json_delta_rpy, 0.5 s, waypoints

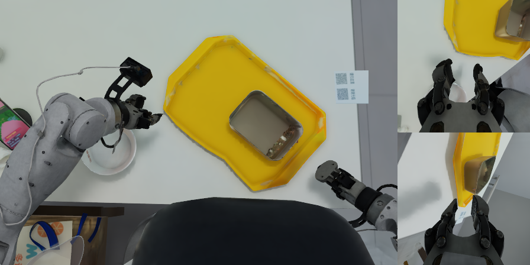R 272 -288 83, 54 62 -57, 37 43 82, 33. L 405 148 124, 28 -46 -84, -52 -81 27, 45. Camera 185 20 1040, 19 0 -98, 3 -100 0

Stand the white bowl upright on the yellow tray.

{"right": {"position": {"x": 0.0, "y": -0.1, "z": 0.0}, "rotation": {"roll": -0.1, "pitch": 0.0, "yaw": 0.0}, "grip": 0.28}, "left": {"position": {"x": -41.7, "y": 169.1, "z": -17.5}, "rotation": {"roll": -4.7, "pitch": 6.3, "yaw": 5.1}}}
